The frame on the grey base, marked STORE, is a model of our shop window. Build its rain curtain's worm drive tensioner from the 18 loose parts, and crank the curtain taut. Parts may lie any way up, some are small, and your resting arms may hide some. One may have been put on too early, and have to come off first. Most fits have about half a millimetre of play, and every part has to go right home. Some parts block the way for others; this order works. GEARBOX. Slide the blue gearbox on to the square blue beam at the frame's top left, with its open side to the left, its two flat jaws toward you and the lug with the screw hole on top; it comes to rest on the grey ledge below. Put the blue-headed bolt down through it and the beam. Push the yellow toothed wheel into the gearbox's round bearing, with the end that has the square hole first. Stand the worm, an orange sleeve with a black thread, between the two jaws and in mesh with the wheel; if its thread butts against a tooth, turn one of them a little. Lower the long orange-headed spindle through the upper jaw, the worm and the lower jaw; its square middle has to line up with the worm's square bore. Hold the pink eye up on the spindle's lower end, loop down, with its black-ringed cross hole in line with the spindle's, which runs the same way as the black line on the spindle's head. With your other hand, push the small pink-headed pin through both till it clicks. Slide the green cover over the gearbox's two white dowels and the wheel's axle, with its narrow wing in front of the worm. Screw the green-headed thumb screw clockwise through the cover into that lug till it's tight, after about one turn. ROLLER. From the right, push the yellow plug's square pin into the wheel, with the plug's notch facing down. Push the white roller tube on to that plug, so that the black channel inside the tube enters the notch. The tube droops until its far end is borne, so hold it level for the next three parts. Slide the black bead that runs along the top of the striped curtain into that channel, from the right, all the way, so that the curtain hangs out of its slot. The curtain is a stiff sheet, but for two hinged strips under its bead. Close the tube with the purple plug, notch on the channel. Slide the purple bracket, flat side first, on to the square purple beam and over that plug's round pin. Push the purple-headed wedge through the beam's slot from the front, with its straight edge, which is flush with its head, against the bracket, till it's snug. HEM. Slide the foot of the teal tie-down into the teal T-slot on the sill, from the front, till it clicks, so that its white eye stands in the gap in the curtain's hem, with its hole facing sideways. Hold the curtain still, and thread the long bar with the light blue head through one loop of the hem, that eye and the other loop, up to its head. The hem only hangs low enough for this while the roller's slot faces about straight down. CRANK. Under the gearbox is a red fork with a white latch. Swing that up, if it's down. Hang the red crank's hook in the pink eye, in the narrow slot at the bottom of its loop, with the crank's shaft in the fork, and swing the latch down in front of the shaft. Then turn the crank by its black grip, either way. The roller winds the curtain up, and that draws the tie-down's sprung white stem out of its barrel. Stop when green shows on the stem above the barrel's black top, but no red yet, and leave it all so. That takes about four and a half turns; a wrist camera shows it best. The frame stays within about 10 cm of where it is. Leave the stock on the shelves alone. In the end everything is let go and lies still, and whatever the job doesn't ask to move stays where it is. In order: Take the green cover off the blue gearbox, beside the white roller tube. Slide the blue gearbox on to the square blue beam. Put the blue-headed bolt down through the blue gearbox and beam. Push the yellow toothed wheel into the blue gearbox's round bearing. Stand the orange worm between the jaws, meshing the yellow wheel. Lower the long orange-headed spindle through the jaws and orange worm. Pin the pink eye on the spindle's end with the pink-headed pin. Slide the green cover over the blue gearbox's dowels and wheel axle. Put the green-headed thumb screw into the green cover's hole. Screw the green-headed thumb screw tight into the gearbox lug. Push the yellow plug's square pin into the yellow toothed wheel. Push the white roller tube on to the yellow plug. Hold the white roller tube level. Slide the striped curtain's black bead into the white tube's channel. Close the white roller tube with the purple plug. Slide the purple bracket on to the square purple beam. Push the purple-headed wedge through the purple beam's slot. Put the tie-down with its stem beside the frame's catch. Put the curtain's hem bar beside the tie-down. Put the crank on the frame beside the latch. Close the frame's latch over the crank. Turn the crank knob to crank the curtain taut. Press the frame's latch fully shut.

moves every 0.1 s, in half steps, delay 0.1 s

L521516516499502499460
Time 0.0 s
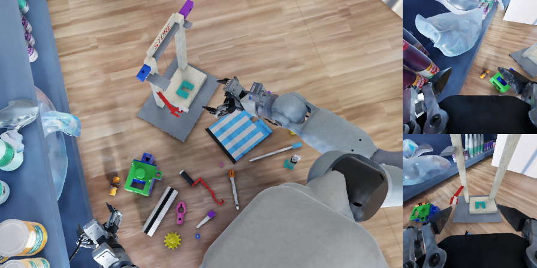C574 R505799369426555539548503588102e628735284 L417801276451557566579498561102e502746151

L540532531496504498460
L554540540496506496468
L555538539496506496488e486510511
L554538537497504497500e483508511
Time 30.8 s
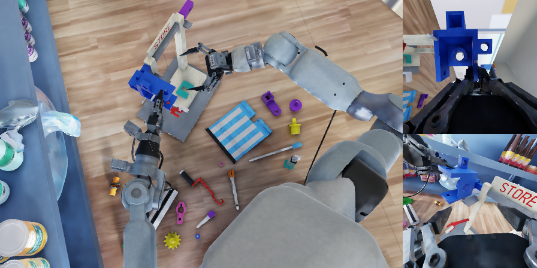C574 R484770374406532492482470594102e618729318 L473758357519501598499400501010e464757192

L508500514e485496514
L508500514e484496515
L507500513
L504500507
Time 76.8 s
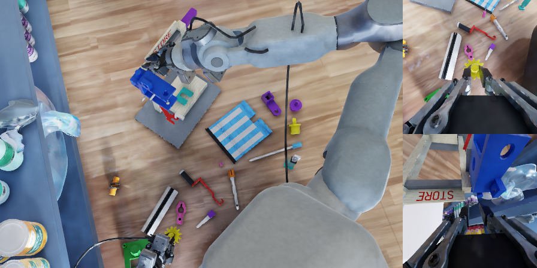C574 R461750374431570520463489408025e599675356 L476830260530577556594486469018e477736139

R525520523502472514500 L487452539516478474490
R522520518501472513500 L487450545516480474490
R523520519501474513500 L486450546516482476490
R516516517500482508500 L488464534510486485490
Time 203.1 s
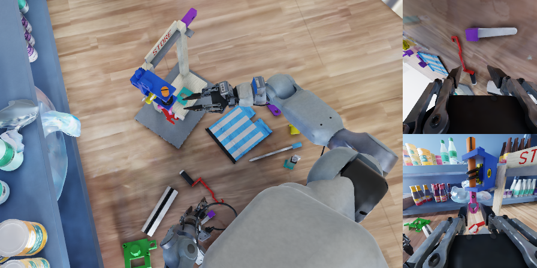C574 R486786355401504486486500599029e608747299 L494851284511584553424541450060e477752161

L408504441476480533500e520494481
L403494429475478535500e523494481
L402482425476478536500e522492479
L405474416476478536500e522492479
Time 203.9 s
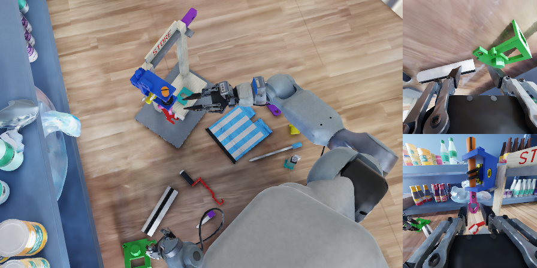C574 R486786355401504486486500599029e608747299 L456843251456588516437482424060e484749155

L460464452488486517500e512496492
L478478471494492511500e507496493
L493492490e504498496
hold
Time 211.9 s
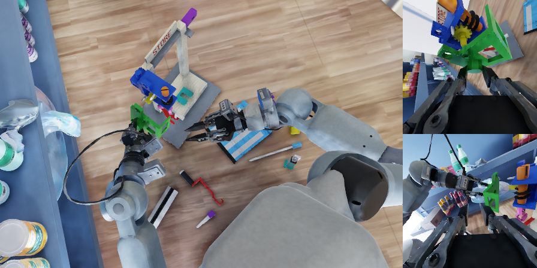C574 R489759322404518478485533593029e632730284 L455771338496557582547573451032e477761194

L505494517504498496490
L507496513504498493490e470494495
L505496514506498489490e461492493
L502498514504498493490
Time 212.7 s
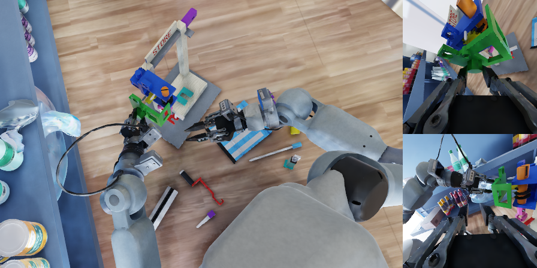C574 R489759322404518478485533593029e632730284 L455770344499551586558570459032e470759195

L505500506
hold
hold
L501496501
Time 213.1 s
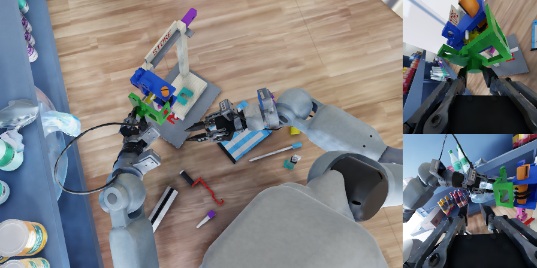C574 R489759322404518478485533593029e632730284 L456770345500551586558570459032e469759195

L501496501
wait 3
L507500507503500500490
L512500516
L514506515501500501490
L511508509e472492496
L507504507e462490495
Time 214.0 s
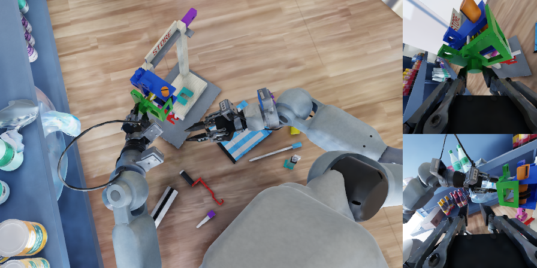C574 R489759322404518478485533593029e632730284 L458769348500549587559571461032e469759197

L505506506
L508504506
L508506506
L510504507e479494504
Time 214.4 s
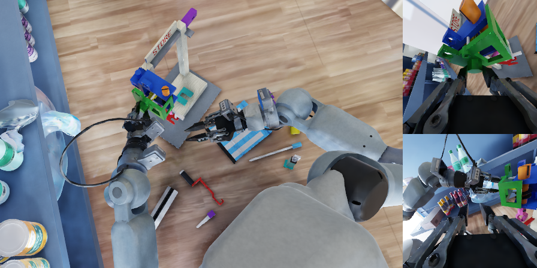C574 R489759322404518478485533593029e632730284 L458769349499549587558571460032e465758197

L512502510e476492503
L517502512
L515500510
L517500509
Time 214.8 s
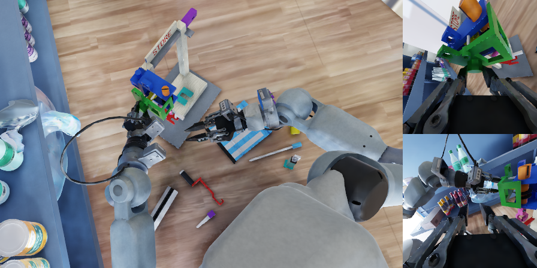C574 R489759322404518478485533593029e632730284 L458770349498550587558571460032e462757197

L517498509
L515498508
L515498508
L515498508
L515498508
L515498508
L515498508
L515498508
L515498508
L515498508
L515498508
L511498503
L506498500
L506498500
L502498496500500500490
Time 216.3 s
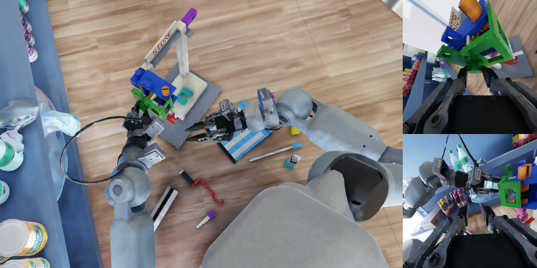C574 R489759322404518478485533593029e632730284 L458770349499550587558571460032e462757197

L496500493
L495500491e486494488
L496504493e486494491
L500502497
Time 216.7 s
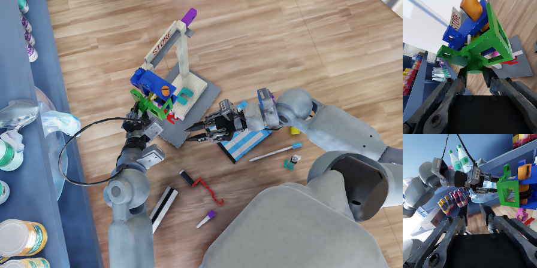C574 R489759322404518478485533593029e632730284 L457770348499550587558571460032e461756196

hold
hold
hold
L504504496497496503490
L507504493496492501490
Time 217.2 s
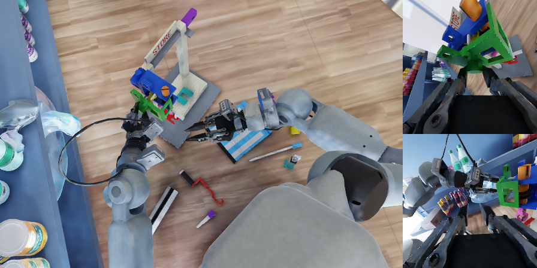C574 R489759322404518478485533593029e632730284 L457770348497550586558571461032e460756196

L514502500
L513502505
L510504507
L507504507
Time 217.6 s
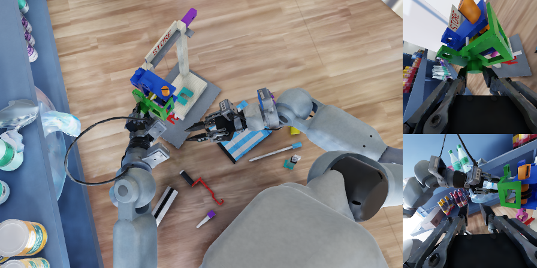C574 R489759322404518478485533593029e632730284 L459770349495551586559571461032e461757197

L505502509
L505502509
L505502509
L508502509
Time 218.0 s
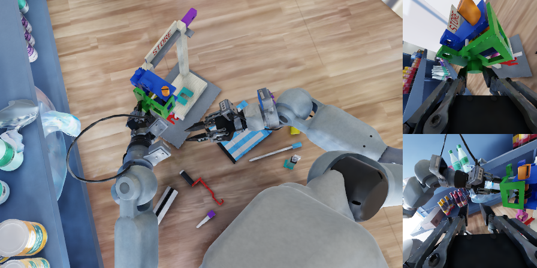C574 R489759322404518478485533593029e632730284 L459770350495551586559571461032e462757198

L505500506
L503500503
hold
hold
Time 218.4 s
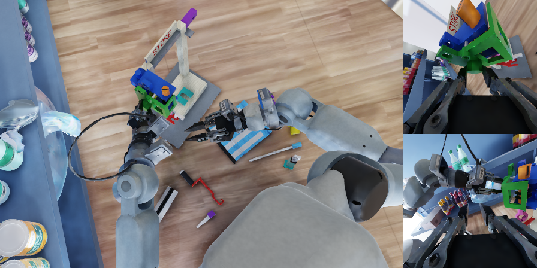C574 R489759322404518478485533593029e632730284 L460770351495551586559571461032e462757200

L505502506
L508500512
L507500510499500501490
L507500510
L508500512
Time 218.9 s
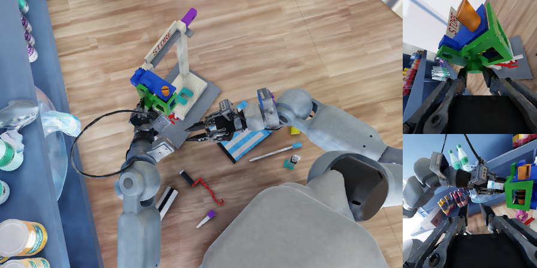C574 R489759322404518478485533593029e632730284 L461770353495552585559571461032e462757201

L508500509
L504500504
L503500503
hold
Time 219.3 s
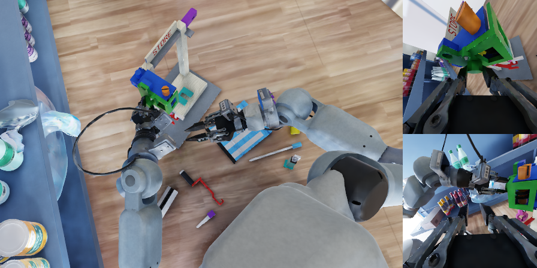C574 R489759322404518478485533593029e632730284 L462770353495552585559571461032e463757202

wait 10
L501500501500500500514
L500500500500500500512
L500500500500500500510
hold
hold
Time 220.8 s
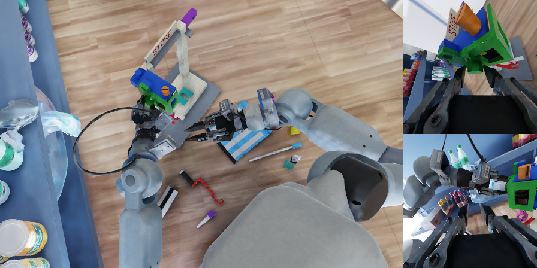C574 R489759322404518478485533593029e632730284 L462770354495552585559571461042e462757202

hold
L501490477
L503476456
L503468445
L503466445
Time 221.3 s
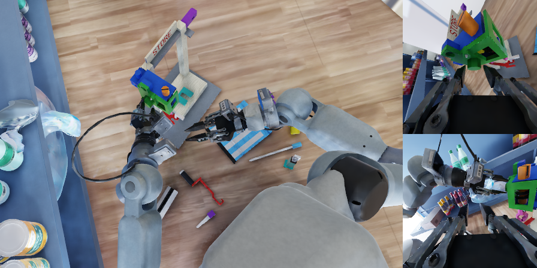C574 R489759322404518478485533593029e632730284 L462766347495552585558571460042e463757197

L488486440499486493500e544512456
L474504437496472484500e578520457
L480522431496472481500
L481526430498478486500
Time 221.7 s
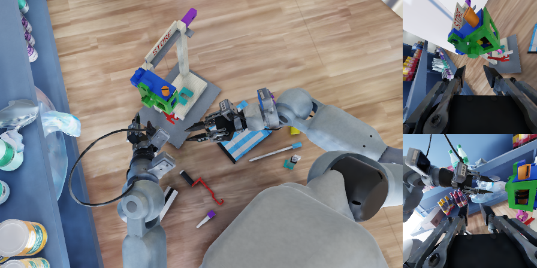C574 R489759322404518478485533593029e632730284 L459766335487554583568566468042e471759189

L482532429496482487500
L487522454496488493500e566504468
L490522454497490494500e576504470
L493528443499486490500
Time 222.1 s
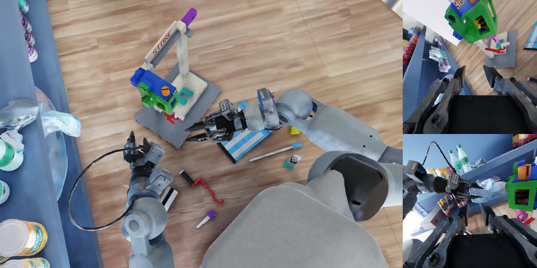C574 R489759322404518478485533593029e632730284 L456770325482556581575561474042e481759179

L485538429496484490500
L492526453497490494500
L492526453496490496500e553490469
L492530442496490493500e566484462
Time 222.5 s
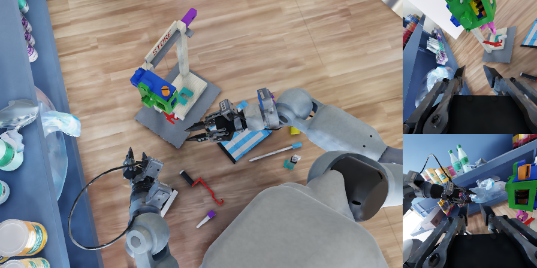C574 R489759322404518478485533593029e632730284 L454775315478558578579558479042e492757171

L492538430496488490500
L490526452497490494500
L494526453496490496500
L490530443497490494500
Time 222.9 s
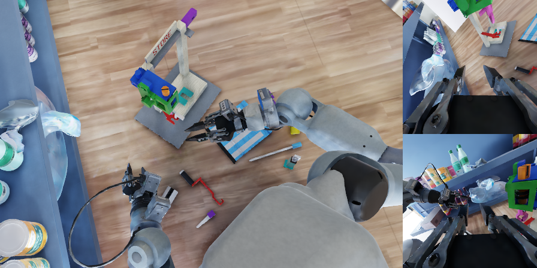C574 R489759322404518478485533593029e632730284 L452781304475561576583554484042e501753163

L492540430496488493500
L492530450496492496500
L496528452496492496500
L490532443496490496500
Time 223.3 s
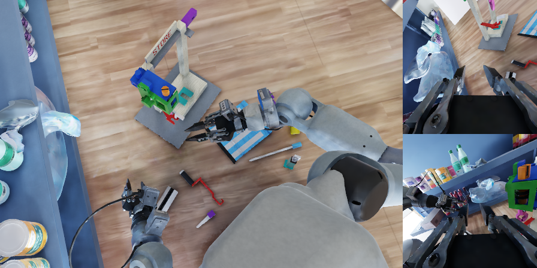C574 R489759322404518478485533593029e632730284 L451786294473563573586550489042e507749156

L494542429493488493500
L496528452496492496500
L494526453496492496500
L493532443496490496500
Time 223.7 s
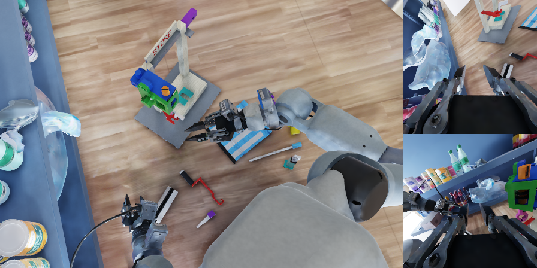C574 R489759322404518478485533593029e632730284 L450792284471566570588547493042e513743150

L492542430495488494500
L499530452496492496500
L497532450496490496500
L496536443496488493500e509470469
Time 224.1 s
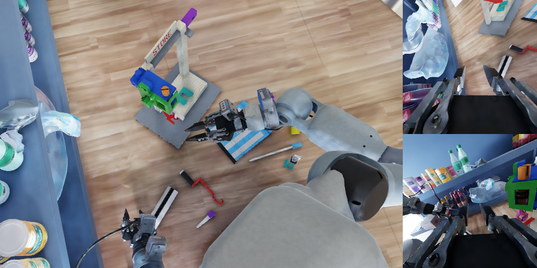C574 R489759322404518478485533593029e632730284 L449798274468567567590545498042e517738146

L495546428493488493500e507464463
L494532450494494497500
L499532452494492497500
L496536443495488494500
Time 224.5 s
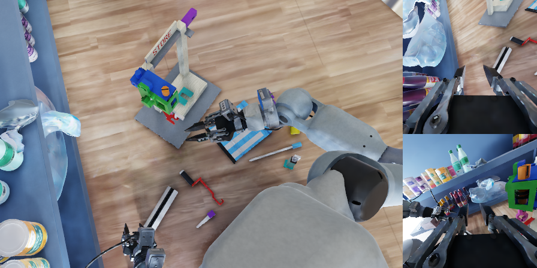C574 R489759322404518478485533593029e632730284 L448804264466570562591542503042e520733141

L499546429493486493500e509468475
L497532450496492496500e494478476
L500534450493492496500
L496538443495488494500
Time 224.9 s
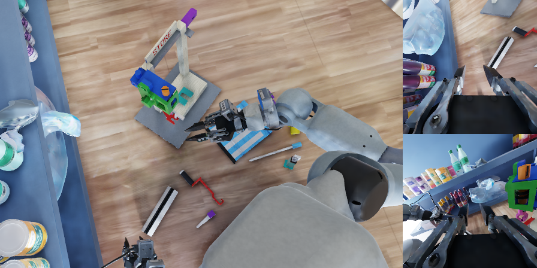C574 R489759322404518478485533593029e632730284 L447810254464573558592538508042e521728138

L498546431493486493500
L499532449493490496500e495480483
L500532450493490496500e491482481
L503538445495490494500
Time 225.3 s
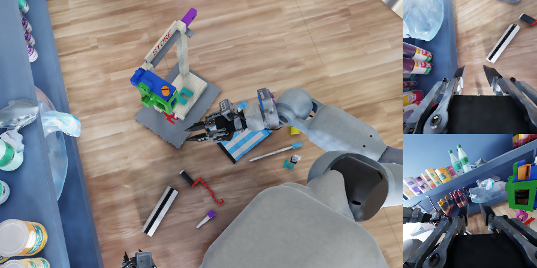C574 R489759322404518478485533593029e632730284 L447817245462576552592535515042e524725136

L504550431493486493500
L499534452493490496500
L501534455493488496500e497490491
L500538445493484493500e497490491
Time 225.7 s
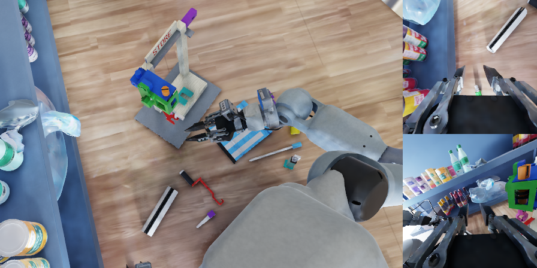C574 R489759322404518478485533593029e632730284 L446823235461579546592533522042e525723135

L508550432492484491500
L503534453493488496500
L504534455492486494500
L504538452493482493500e500500500
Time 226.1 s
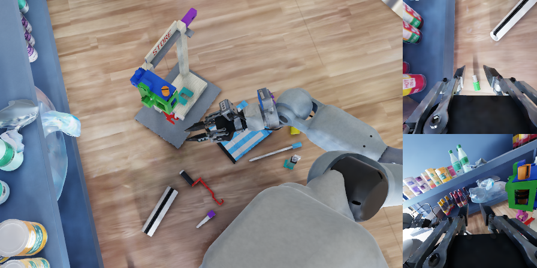C574 R489759322404518478485533593029e632730284 L447831225461583539591530529042e526722135

L503540451493482493500e496500498
L506534459492488494500
L507528472493488496500
L505522479495488494500
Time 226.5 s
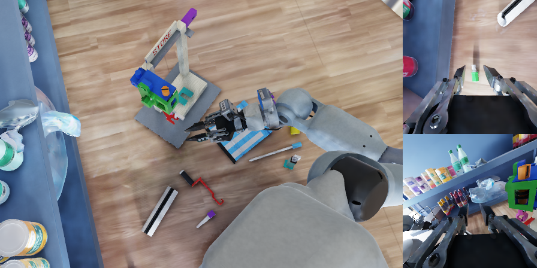C574 R489759322404518478485533593029e632730284 L448837217460587530589528537042e526723135

L505518482496488496500e492506500
L500514486497490497500e486504494
L505516487497494497500
L503514489497494497500
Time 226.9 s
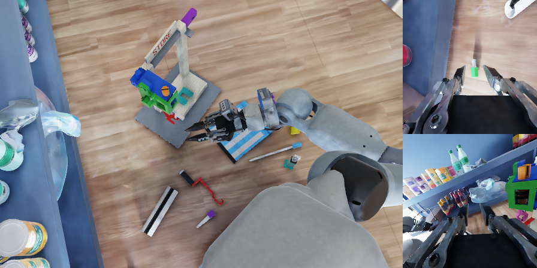C574 R489759322404518478485533593029e632730284 L448840215460588526586526543042e526724136

L505514487494494497500
L503512489496492498500e489504497
L502508493e483502491
L503506497
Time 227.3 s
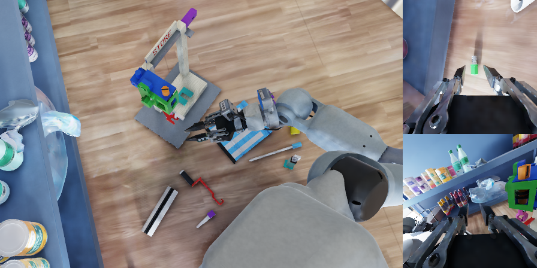C574 R489759322404518478485533593029e632730284 L449842213460589522585526546042e525725137

hold
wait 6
L493520507501498499491
L486538511503496500491
L487538512503496500493
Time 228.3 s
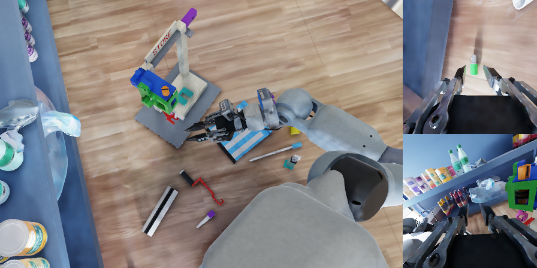C574 R489759322404518478485533593029e632730284 L447846214460589522584526547035e523727137

L493532507
L490526507e472516502
L490524507e468514498
L494514505
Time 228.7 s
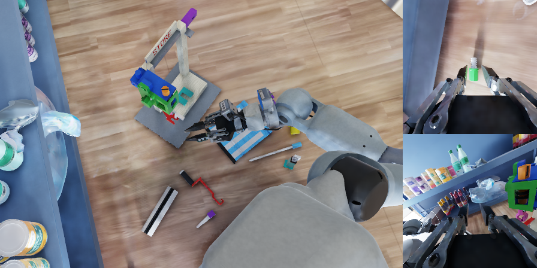C574 R489759322404518478485533593029e632730284 L445852215460589522584526548034e520731139

L498510504
L496512504
L493514504
L494514505e479508498
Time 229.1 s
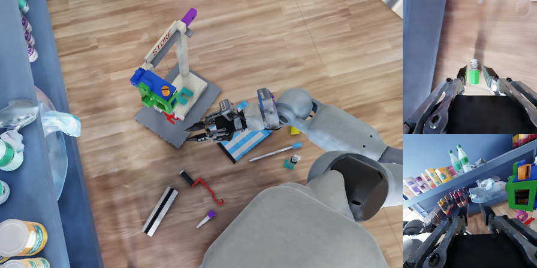C574 R489759322404518478485533593029e632730284 L444854215460589522584526548034e517733140

L496514504e475506496
L497510503
L500504503
hold
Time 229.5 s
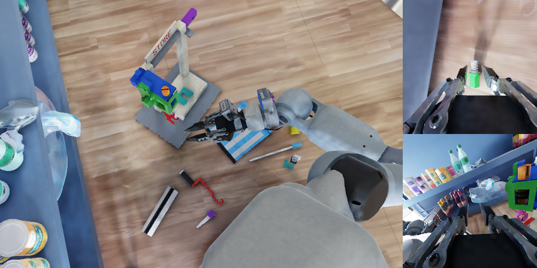C574 R489759322404518478485533593029e632730284 L444856216460589522584525548034e515734140

hold
hold
L499500501500500500467
L500500500500500500467
L500500500500500500478
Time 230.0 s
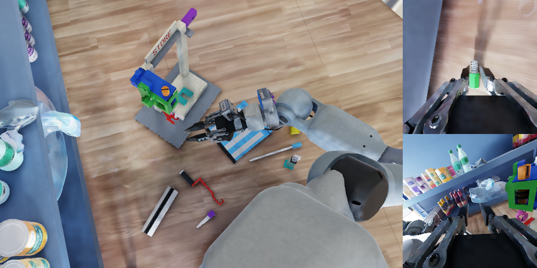C574 R489759322404518478485533593029e632730284 L444856216460589522584525548016e515734140

L500500500500500500485
L501500499500500500485
L501500499500500500485
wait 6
L497484503
L494470505
L490460507
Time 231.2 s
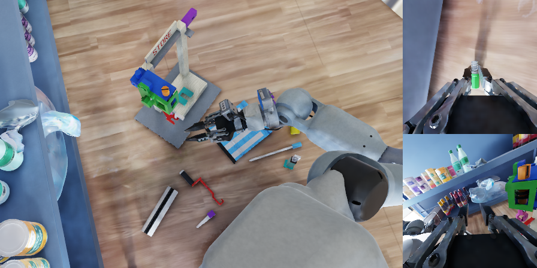C574 R489759322404518478485533593029e632730284 L444853216460589522584525548016e516733139

L490458507
L496462523510488505490
L504464540518476508490
L510474557520474506490e542510530
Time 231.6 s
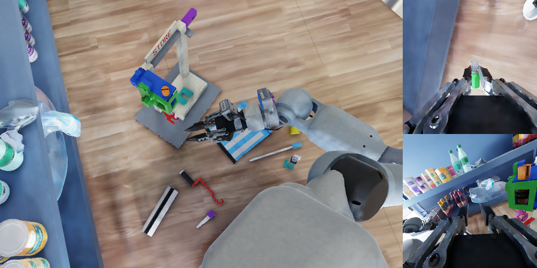C574 R489759322404518478485533593029e632730284 L443846221456586524579525556016e519732140

L499478566517478506490e517520530
L496480569515484505490
L496484575513486502490
L492488573510488502490e490536536
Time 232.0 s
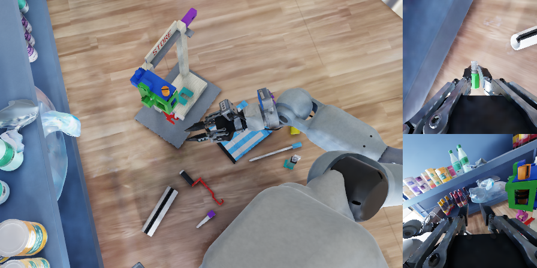C574 R489759322404518478485533593029e632730284 L443843232450583525570521569016e524736147

L490488580510488502490e478538535
L492492579507490502490
L490494583507492499490
L490494580507492499490e477542549
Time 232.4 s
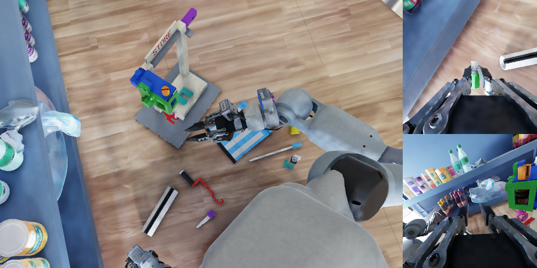C574 R489759322404518478485533593029e632730284 L442841247448581526564518575016e522743155

L485494577504492499490e466542548
L488496580501494499490
L485496580501494499490
L485500580501494499490e467538561
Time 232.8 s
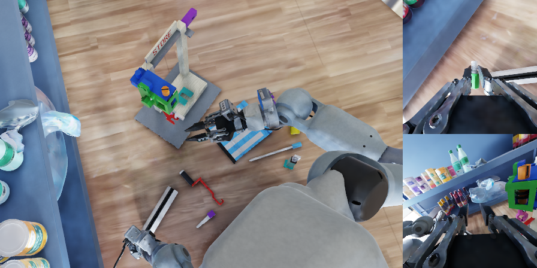C574 R489759322404518478485533593029e632730284 L439840262447581524560516579016e518751167

L482502577500494497490e456536561
L482500580499496499490
L482500580499496499490
L483504579497496497490e452528572
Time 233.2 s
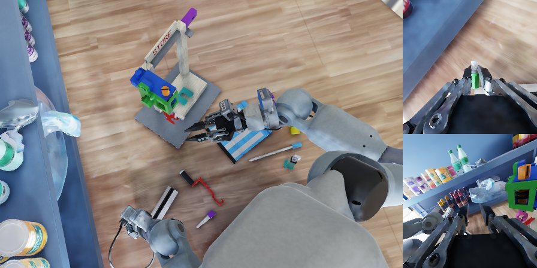C574 R489759322404518478485533593029e632730284 L436841276447582521556516581016e512757180

L479506574496496496490e433526566
L474508577493498496490
L472510576490498495490
L472510576490496495490e414512581
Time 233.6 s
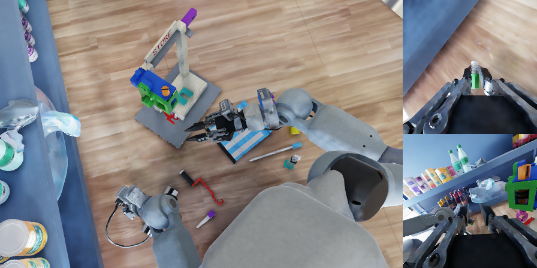C574 R489759322404518478485533593029e632730284 L433843290450586515554517583016e500761195

L466520560485498495490e407504582
L459528541482498495490
L462528527482498495490
L478520521486500497490
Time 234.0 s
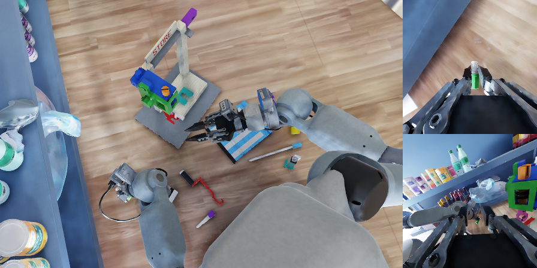C574 R489759322404518478485533593029e632730284 L427848298455589504552523582016e486761208

L487516512494502500490
L496520504e463494507
L499522501e459494500
L490516501
